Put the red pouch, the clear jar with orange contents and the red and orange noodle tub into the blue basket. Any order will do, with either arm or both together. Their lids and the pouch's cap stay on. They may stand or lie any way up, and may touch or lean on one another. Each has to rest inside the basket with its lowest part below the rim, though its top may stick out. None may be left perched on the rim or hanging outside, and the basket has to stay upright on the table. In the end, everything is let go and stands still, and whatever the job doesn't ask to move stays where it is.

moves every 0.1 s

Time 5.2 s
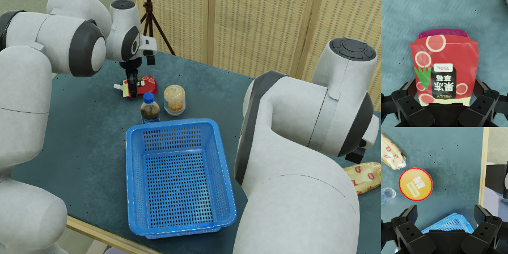C551 R556691373500600502458502409085e507607264 L448767512499600499511499401085e427638415

L500507501500499499494
L500504501500499499494
L500501501500500500460
L501502500500501500460
L501502500500500500460
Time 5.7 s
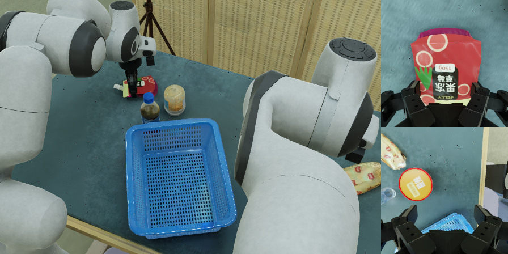C551 R556691373500600502458502409085e507607264 L448767512500600499511499401067e427638416

L501505500500500500460
L501494500500499500460
L501484500500498500460
L501466500500496500490
L500455499500495500490
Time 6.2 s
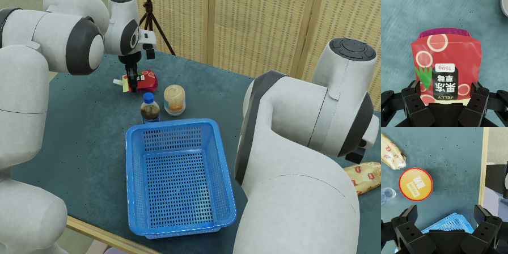C551 R556691373500600502458502409085e507607264 L448758512500600499515499401067e427634413

L500450498500494500490
L500452498500494500490
L500453497500494501490
L500451497500494501490
L502452493500494501490
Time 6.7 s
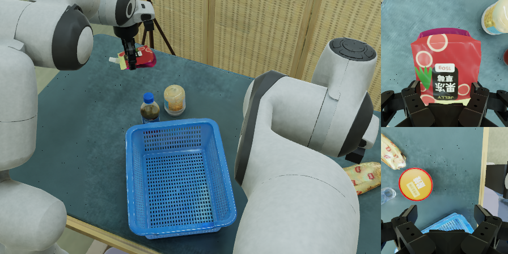C551 R556691373500600502458502409085e507607264 L449732512500600499526499403067e425623404

L503453491500494500490
L503462487500494501490
L503469486500494501490
L502486491500497501490
L501497498
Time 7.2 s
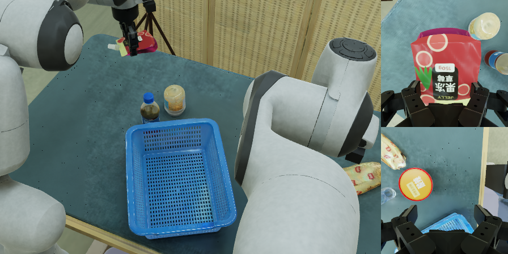C551 R556691373500600502458502409085e507607264 L451716506500600499534499406067e424615396

L498504501
L499502501
hold
hold
hold
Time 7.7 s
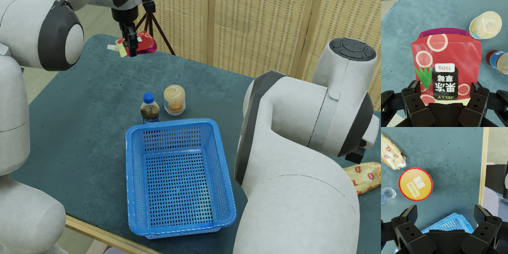C551 R556691373500600502458502409085e508606265 L450717507500600499534499406067e424615395

hold
hold
R508508504501501503485 L501488497500498500490
R516515507503501506485 L502477494500495500490
R524523511504501508488 L506475481499494500490
R524524512504502508500 L509483472499494500490
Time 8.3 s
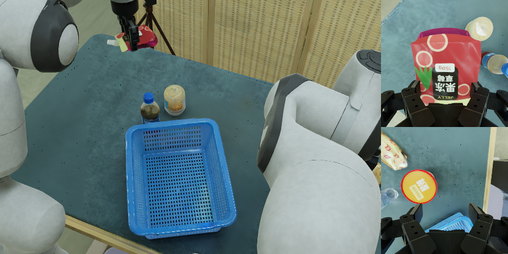C551 R562697376492599506456502410070e512604271 L452709502500600499540499408067e422612391

R522523512504502508500 L512497466500495500490
R523522512504501507500 L512501467501495500490
R523523512504501507500 L511504467501496500490
R521523512503501507500 L511505467500497500490
R521525512503501507500 L511506468500497500490
